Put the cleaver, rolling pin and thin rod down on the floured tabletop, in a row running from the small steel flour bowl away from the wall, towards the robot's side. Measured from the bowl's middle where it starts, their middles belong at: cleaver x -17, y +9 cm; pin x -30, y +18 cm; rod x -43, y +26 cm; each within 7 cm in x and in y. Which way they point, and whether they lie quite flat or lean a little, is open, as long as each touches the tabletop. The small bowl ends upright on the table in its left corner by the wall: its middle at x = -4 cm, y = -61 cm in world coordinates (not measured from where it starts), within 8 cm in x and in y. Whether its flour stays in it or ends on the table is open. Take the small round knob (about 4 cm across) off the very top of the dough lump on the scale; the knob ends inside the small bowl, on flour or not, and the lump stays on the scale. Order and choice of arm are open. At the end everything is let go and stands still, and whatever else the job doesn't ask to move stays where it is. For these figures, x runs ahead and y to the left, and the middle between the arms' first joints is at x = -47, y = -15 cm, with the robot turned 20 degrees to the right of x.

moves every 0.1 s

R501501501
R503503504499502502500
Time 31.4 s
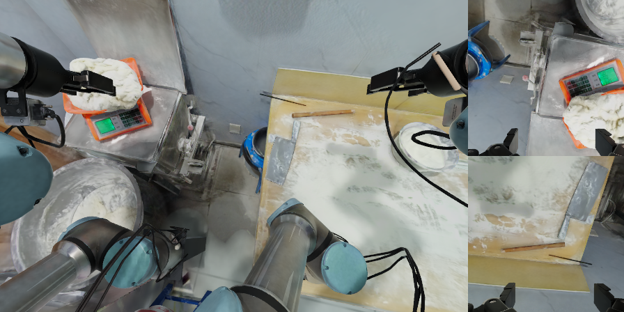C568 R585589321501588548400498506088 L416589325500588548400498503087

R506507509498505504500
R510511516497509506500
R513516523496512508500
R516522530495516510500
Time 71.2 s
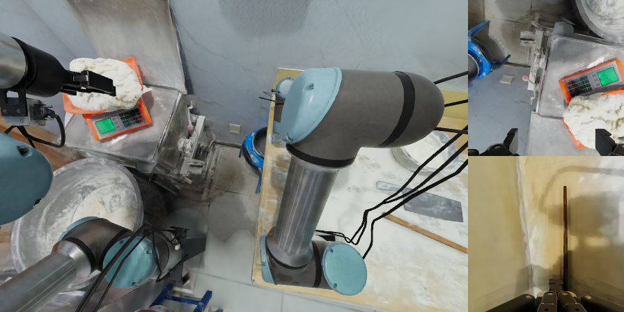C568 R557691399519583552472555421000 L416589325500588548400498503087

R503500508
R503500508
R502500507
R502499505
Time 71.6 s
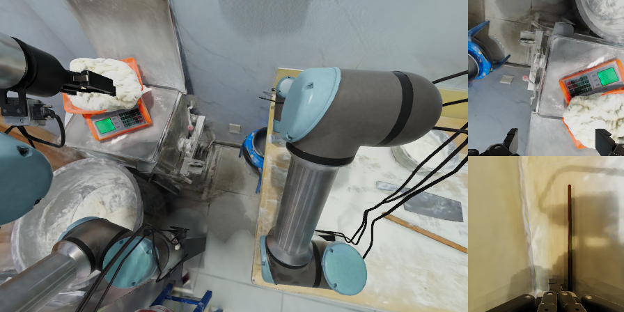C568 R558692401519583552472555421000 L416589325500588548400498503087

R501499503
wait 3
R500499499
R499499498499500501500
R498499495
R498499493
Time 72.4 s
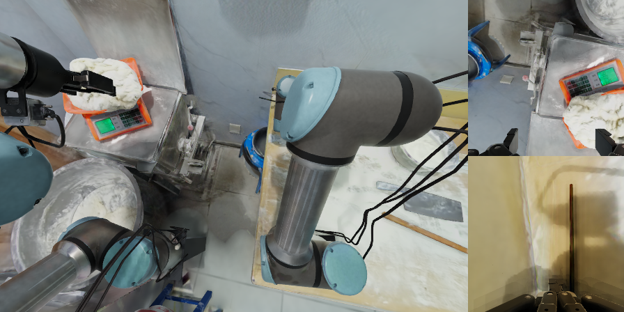C568 R558692401518584551472555421000 L416589325500588548400498503087

R497498490
R496498488
R496498487
R495498486
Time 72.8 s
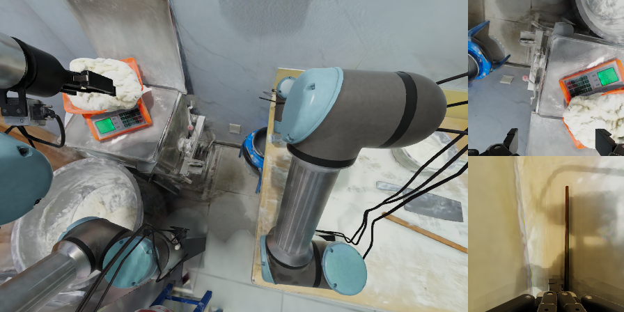C568 R557692399518584551472554421000 L416589325500588548400498503087

R494499485
R493499484
R493499484
R493500484
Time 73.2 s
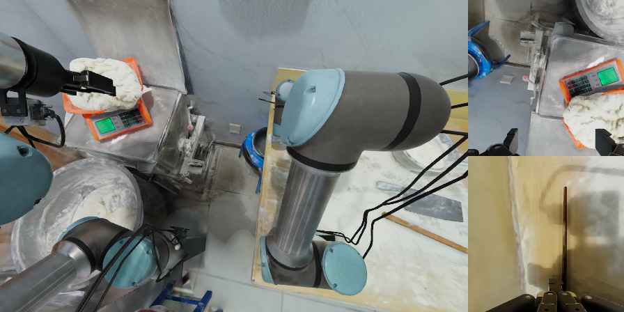C568 R556691396518584551472554421000 L416589325500588548400498503087

R494500485
R495500487
R496495490
R497490493
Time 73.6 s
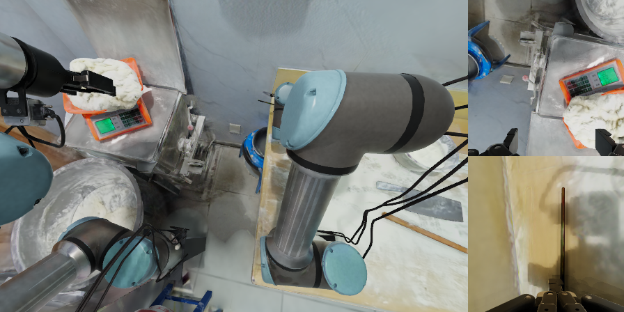C568 R555691393518584551472554421000 L416589325500588548400498503087

R497489494493499502514
R497489495488499504511
R497490495482499506522
R498490495478499507522
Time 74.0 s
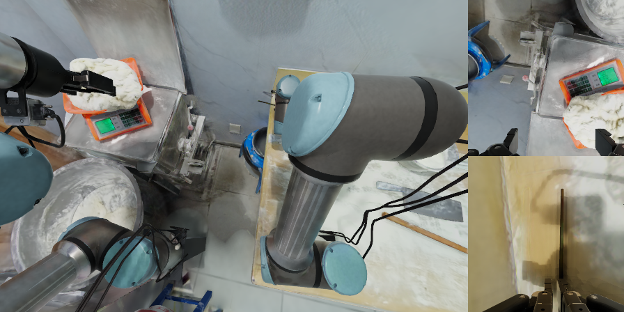C568 R554689391515589544471546416011 L416589325500588548400498503087

R498490494476499508523
R498490494475500508520
R498490493475500508525
R498490493475500508521
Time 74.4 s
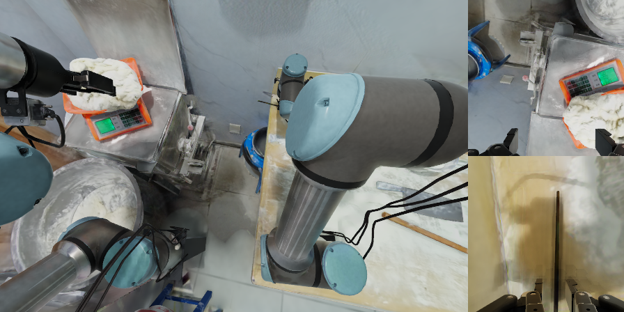C568 R554688390510596527469528409029 L416589325500588548400498503087

R498490493475499508525
R498490494474499509522
R498494495480499507514
R499496496486500505511
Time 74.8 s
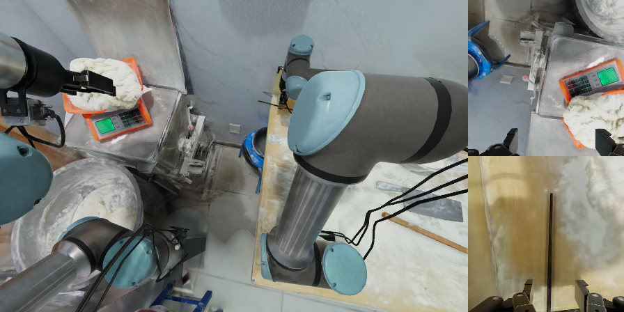C568 R553685389502600505468505405052 L416589325500588548400498503087

R499497497492500503500
R500498498496500501500
R500499499
hold
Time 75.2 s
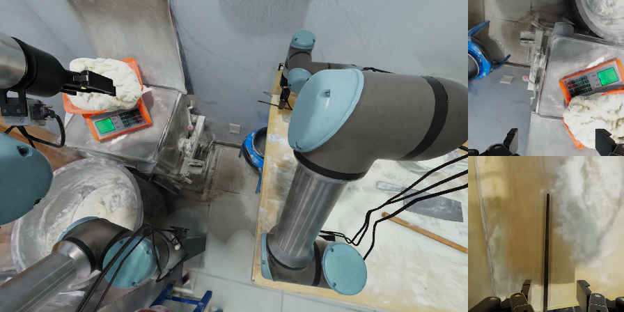C568 R553685388500600499468499405054 L416589325500588548400498503087

hold
hold
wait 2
R504501498
R509501496
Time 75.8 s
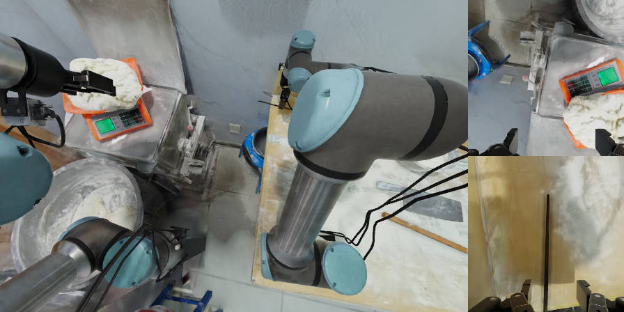C568 R553685388500600499468499405054 L416589325500588548400498503087

R514502494
R518501492
R520500492501501500495
R520501491501501500495
